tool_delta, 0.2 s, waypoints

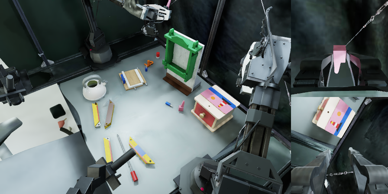R 305 436 444, 17 89 42, 32 -46 83, 30. L 103 479 1029, 51 33 80, -85 3 53, 21. Camera 794, -1 76 65, 100 1 0

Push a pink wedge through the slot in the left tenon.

R500500500500500500501 L498489483506494521479
